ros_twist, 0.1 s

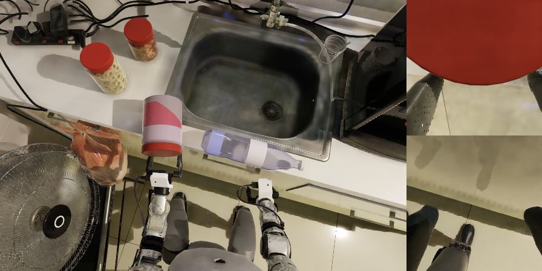R 260 -183 -266, 59 0 -81, 8 -100 6, 78. L 322 172 -8, 100 0 5, 0 -100 1, 78. Camera 149 40 786, 29 2 -96, 8 -100 0

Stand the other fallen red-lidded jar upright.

right_twist: {linear: {x: 0.000, y: 0.000, z: 0.000}, angular: {x: 0.00, y: 0.00, z: 0.00}}
right_gripper: {position: 0.078}
left_twist: {linear: {x: -0.002, y: 0.006, z: 0.067}, angular: {x: 0.00, y: 0.00, z: 0.00}}
left_gripper: {position: 0.078}
